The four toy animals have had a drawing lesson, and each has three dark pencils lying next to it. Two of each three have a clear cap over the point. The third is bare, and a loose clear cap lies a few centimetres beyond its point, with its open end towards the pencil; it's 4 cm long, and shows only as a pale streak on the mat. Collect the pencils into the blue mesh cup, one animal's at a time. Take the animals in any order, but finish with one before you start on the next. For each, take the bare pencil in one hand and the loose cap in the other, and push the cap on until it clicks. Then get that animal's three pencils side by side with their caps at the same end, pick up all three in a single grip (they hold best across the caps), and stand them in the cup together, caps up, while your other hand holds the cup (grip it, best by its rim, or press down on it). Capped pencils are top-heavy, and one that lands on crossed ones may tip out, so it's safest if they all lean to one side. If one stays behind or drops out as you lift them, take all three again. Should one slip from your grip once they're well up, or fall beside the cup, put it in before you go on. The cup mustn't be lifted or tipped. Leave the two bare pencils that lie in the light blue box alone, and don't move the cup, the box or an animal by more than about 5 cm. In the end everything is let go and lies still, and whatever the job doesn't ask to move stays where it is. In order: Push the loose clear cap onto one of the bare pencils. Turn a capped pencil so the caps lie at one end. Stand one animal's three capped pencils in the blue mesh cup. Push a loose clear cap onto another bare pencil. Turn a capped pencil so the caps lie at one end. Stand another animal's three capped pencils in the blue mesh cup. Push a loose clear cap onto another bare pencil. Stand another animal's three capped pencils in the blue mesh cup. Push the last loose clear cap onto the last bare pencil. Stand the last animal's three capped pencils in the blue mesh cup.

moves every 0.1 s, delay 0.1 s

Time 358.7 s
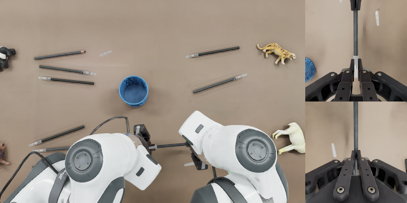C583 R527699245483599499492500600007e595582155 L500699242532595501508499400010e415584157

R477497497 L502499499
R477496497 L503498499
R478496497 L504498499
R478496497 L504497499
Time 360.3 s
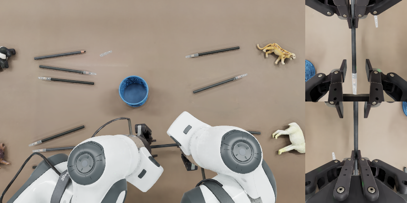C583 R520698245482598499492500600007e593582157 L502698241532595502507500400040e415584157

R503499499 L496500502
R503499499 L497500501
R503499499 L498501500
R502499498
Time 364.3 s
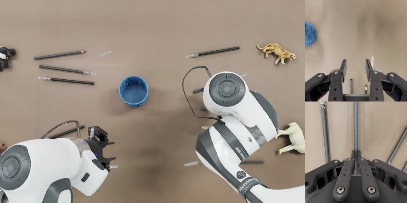C583 R552718276519598503532497405007e590593184 L472696240531595502508499400040e409582140

R497504509505499498493
R497503509505499497493
R497503508504498497493
R497503508504498497493
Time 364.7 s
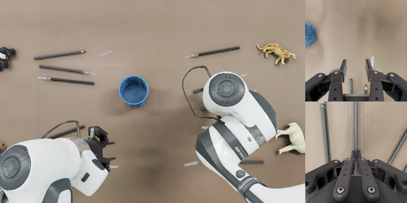C583 R552718276518598503532497405007e590593184 L472696240531595502508499400040e409582140

R496504507503499498493
R498504505
R499503504
R501501502
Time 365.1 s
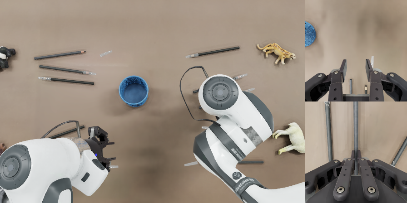C583 R551719277521598506533499405007e589593185 L472696240531595501508499400040e409582141

hold
hold
hold
hold
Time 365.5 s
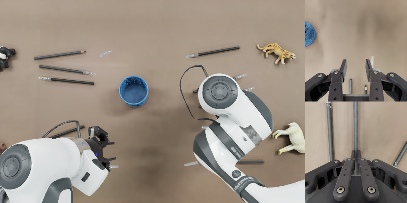C583 R551719278521598507533500405007e589594185 L472696240531595501508499400040e409582141

hold
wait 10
R500499499500500500514
R500499499500500500512
R500499499500500500512
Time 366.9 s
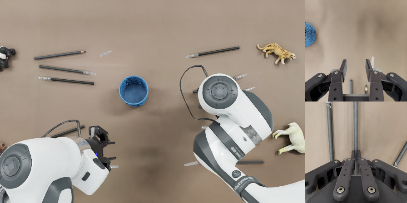C583 R551719278521598507533500405007e589594185 L472696240531595501508499400040e409582141

hold
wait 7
R501491500
R501481501
R500472513500501502500
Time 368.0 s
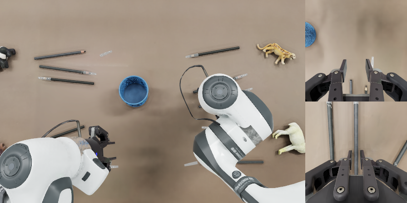C583 R551718278521598507533500405019e589594185 L472696240531595501508498400040e409582141

R498466526499502504500
R496475549497505508500
R493486568495506512500
R491500580494507514500
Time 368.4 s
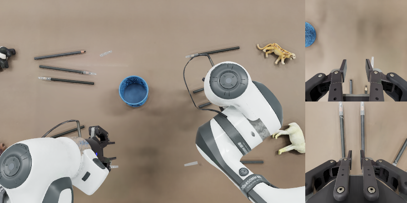C583 R552709283520598508530502405019e590592183 L472696240531595501508498400040e409582141

R489512587494507515500
R487521583494507514500
R486524578494506514500
R485529559495503511500
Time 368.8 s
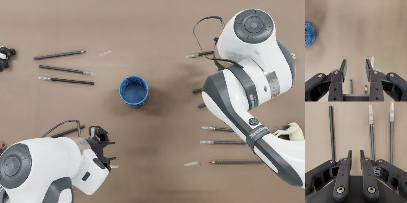C583 R552705307508600504520502402019e591603197 L472696240531595501508498400040e409582141

R486533543496501508500
R487532526497499505500
R487529514498499504500
R488520508498498504500
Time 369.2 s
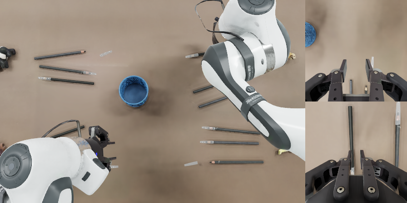C583 R552712318504600502517501401019e590614208 L472696240531595501508498400040e409582141

R489513506499498504500
R489509506499498504500
R489508505499498504500
R489509505499498503500
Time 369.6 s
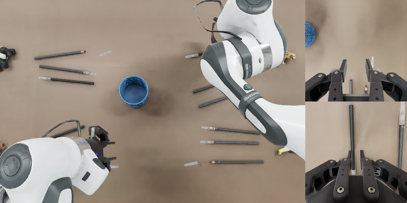C583 R551715319503600501516500401019e590617209 L472696240531595501508498400040e409582141

R490509504499498503500
R492509505499498502500
R495507504
R498504504
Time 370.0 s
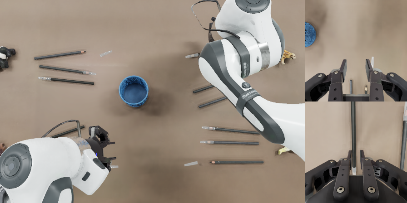C583 R549716319501600500518500402019e589618210 L472696240531595501508498400040e409582141

R500501502
hold
R502498498
R502498497
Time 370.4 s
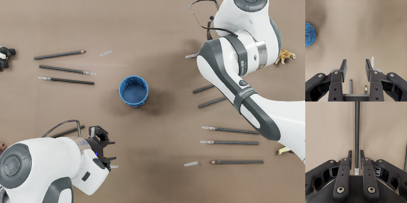C583 R548717321500600500519500402019e588620211 L472696240531595501508498400040e409582141

R501498497
R501498497
R501498498
R501498498
R501498498
R501498498
R501498498
R501499498
R501499498
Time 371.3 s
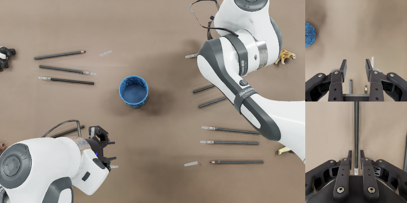C583 R549717320501600500518500402019e588620211 L472696240531595501508498400039e409582141

R501500498
R501501498
R501501498
R501501498
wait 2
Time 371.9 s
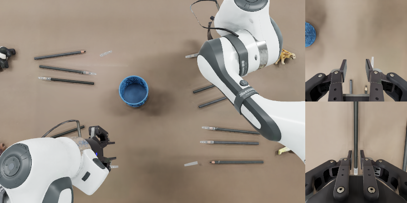C583 R549717320501600500519500402019e588620211 L472696240531595501508498400039e409582141

hold
hold
hold
hold
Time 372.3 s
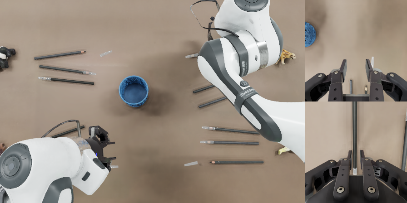C583 R549717319501600500519499402019e588619211 L472696240531595501508498400039e409582141

hold
R499502501500501501512
R499504501500501501512
R500506501501501501512
R500509502
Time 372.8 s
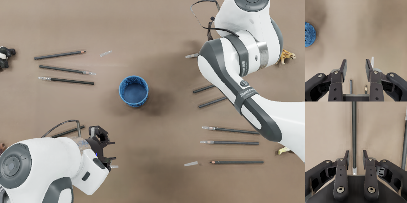C583 R549717319501600499518499402030e588619211 L472696240531595501508498400039e409582141

R500510502
R500509501
R499508502
R499508502
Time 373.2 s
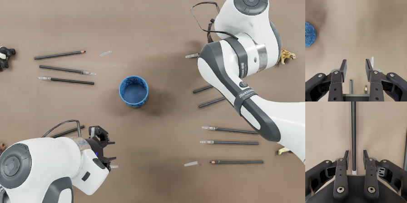C583 R549719319500600500518500402031e588619211 L472696240531595501508498400039e409582141

R499508503
R499508503
R498507504
R498506504
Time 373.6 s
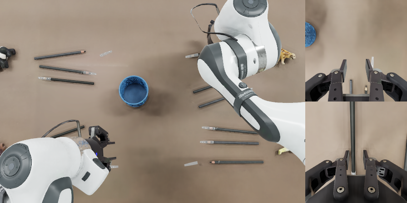C583 R549721319500600500518500402031e588619211 L472696240531595501508498400039e409582141

R498505504
R498504504
R498504504
R498504504
R498504504
R498504504
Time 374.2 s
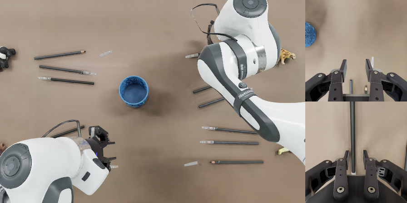C583 R549721319500600500518500402031e588619211 L472696240531595501508498400039e409582141

R498503503
R498502503
R499500503
R499500503
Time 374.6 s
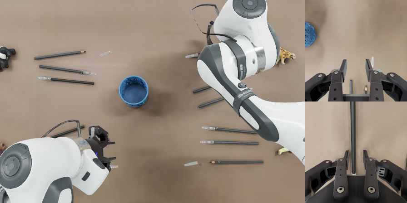C583 R549722319500600500518500402031e588620211 L472696240531595501508498400039e409582141

R499500503
R499501502
hold
hold
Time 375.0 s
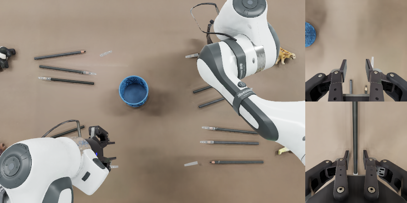C583 R549722320500600501518501402031e588620211 L472696240531595501508498400039e409582141

R500500500
hold
hold
hold
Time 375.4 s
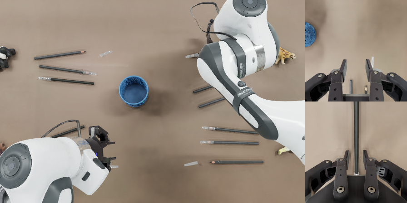C583 R549722320500600501517501402031e588621212 L472696240531595501508498400039e409582141

hold
hold
R500500498500500500468
R500500498500500500468
R500500498500500500469
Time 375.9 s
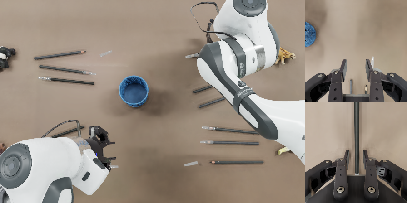C583 R549722321500600501517501402031e588621212 L472696240531595501508499400039e409582141

R501498497500500500485
R501498498500500500492
R501498498500500500492
R501498498500500500492
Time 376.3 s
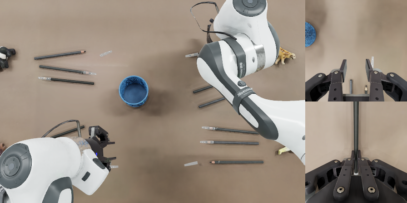C583 R549721321500600501517501402007e588621212 L472696240531595501508499400039e409582141

R501498497
R501498497
R501498498
R501498497
R501489497
R501480497
R502463495
R503450493500498500492
R504452490500482499492
R505461488500466499492
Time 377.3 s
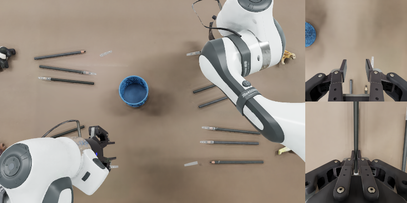C583 R549713320500600501519501402007e589617210 L472696240531595501508499400039e409582141

R508477484500450499492
R512491480500440498492
R515498476501435497492
R517499474502433496492
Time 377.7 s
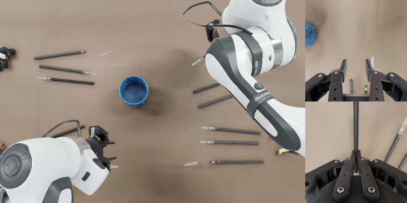C583 R549706316497600499562501422007e592612207 L472696240531595501508499400039e409582141

R517497474503432496492
R517496474504431496492
R517496475504431496492
R518496475504431496492
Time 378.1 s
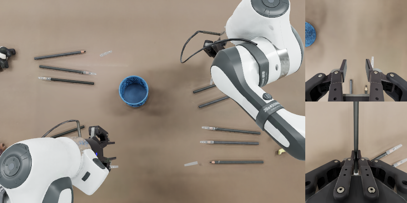C583 R551706309497600498598502480007e596608203 L472696240531595501508499400039e409582141

R518497475504432496492
R518497476504432496492
R518497476504431496492
R519497476504431496492
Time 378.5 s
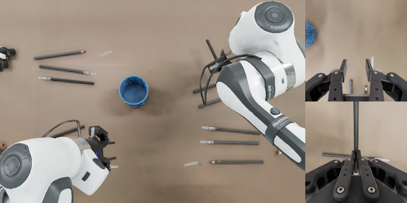C583 R554706302498600498588503548007e600603199 L472696240531595501508499400039e409582141

R519497476503431496492
R519497476503431496492
R519497478503432496492
R518497479504433496492
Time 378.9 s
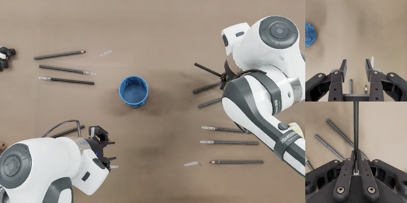C583 R556706295498600497535503594007e603598194 L472696240531595501508499400039e409582141

R517501482504442496492
R517504485504450496492
R515515490504467496492
R512525495504481496492
